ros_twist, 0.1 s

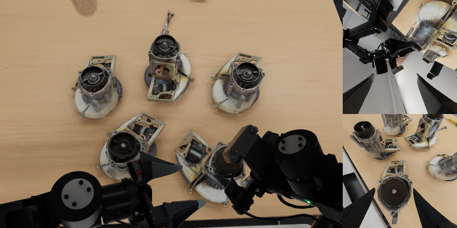R 162 -131 128, 44 53 -73, 76 -65 -2, 78. L 105 -29 216, 22 -95 -21, 76 30 -57, 87. Camera 10 6 709, 42 -3 -91, -4 -100 1

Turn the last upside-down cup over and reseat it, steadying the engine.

right_twist: {linear: {x: 0.000, y: 0.000, z: 0.000}, angular: {x: 0.00, y: 0.00, z: 0.00}}
right_gripper: {position: 0.038}
left_twist: {linear: {x: 0.000, y: 0.000, z: 0.000}, angular: {x: 0.00, y: 0.00, z: 0.00}}
left_gripper: {position: 0.087}
